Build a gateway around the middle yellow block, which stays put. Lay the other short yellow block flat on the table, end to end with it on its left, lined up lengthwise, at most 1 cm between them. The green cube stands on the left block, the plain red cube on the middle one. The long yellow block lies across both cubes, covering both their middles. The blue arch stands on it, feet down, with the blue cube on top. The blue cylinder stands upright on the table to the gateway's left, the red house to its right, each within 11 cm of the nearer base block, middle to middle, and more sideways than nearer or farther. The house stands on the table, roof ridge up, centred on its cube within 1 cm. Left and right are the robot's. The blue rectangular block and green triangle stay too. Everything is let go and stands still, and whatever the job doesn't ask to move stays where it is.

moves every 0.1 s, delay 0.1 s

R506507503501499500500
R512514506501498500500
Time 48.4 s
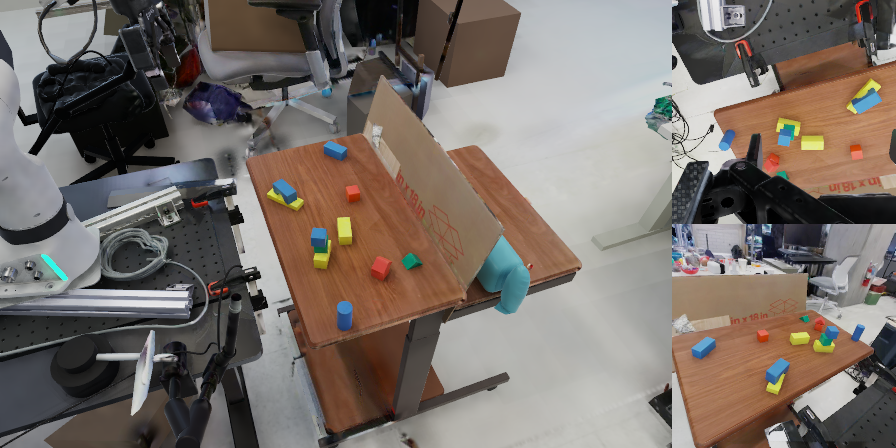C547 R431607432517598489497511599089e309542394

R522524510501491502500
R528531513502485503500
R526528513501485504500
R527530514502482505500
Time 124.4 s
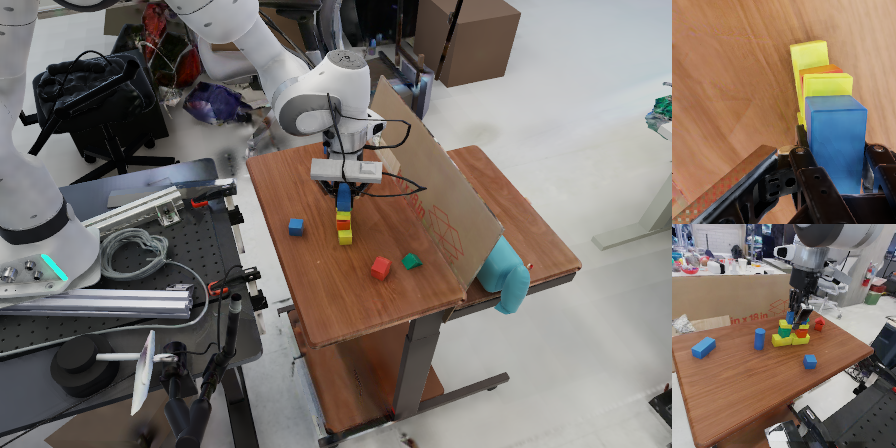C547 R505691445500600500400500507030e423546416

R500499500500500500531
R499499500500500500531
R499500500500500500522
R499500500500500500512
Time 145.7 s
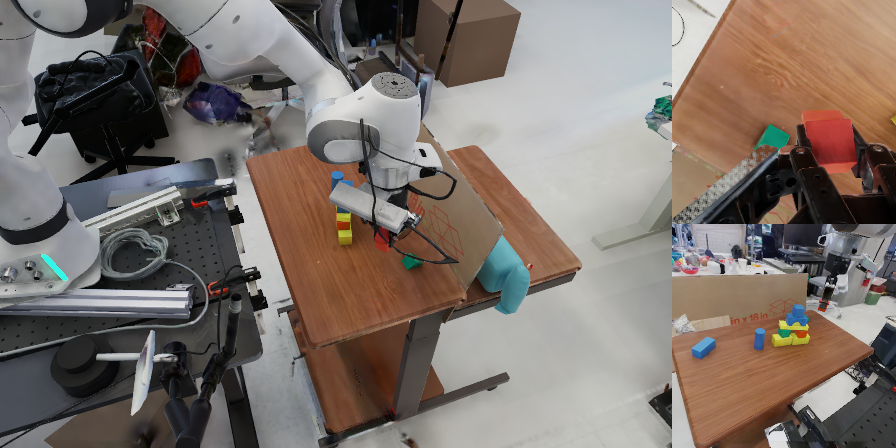C547 R521682412502600501417501556029e425547404

R447498519
R462512513
R475521507
R483526502
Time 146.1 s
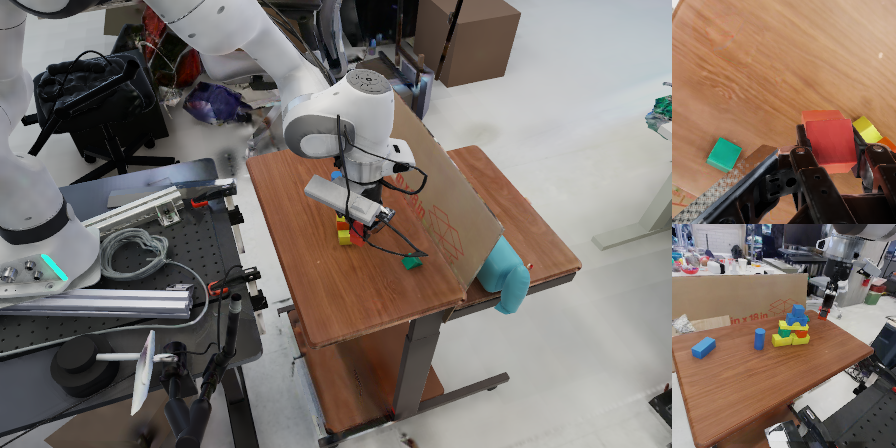C547 R510687417499600500417499556029e423545405

R489520501
R493519500
R496515500
R497512500
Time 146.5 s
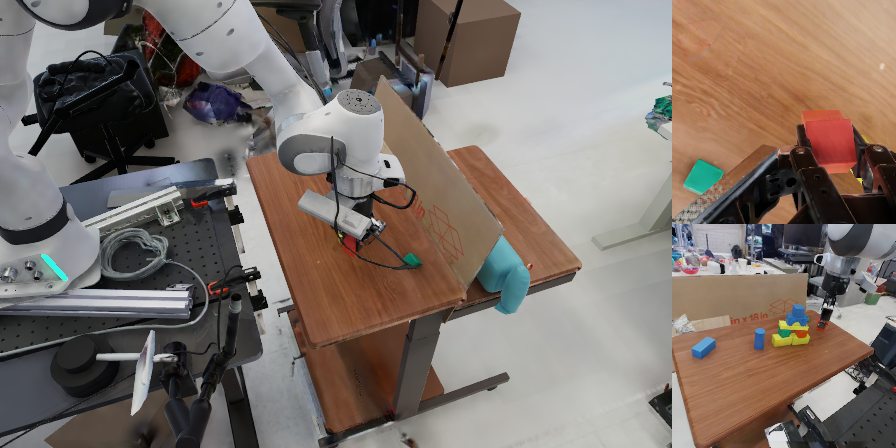C547 R508696417499600500417499556029e426548406

R499510500
R500507500
R501502500
R502501500
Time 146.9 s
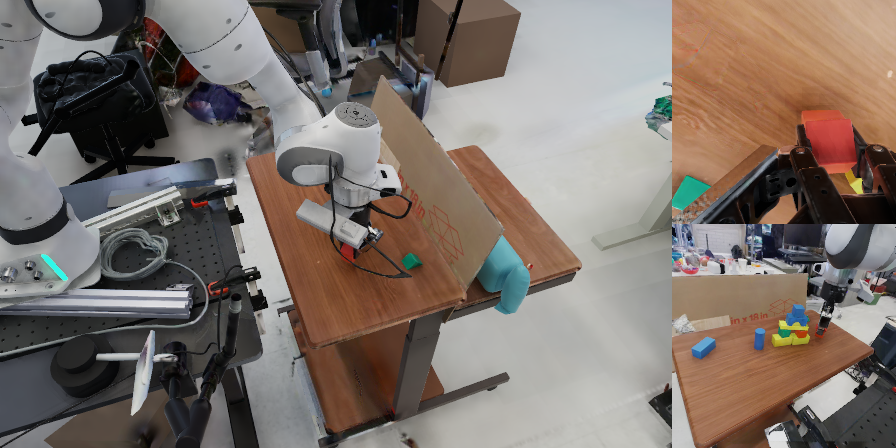C547 R507701417499600500417499556029e428551406

R502500500
R502501500
R501502500
R501501500
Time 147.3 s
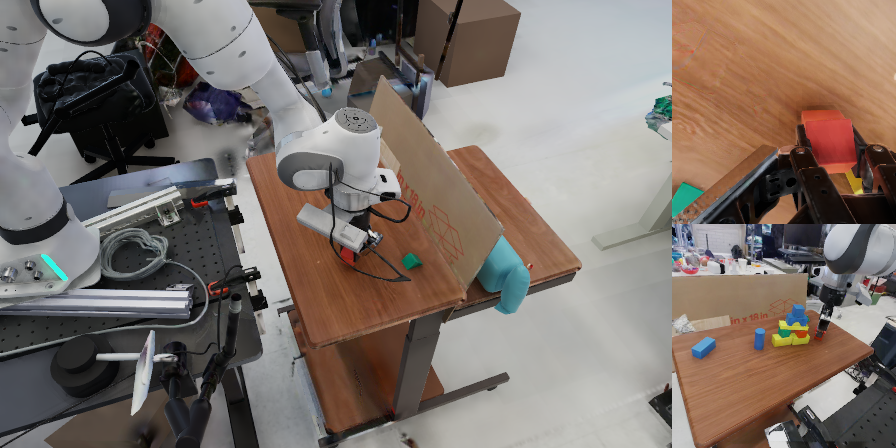C547 R507703417499600501417499556029e429552406

R501498500
R502495500
R501495500
R501495500
R501495500
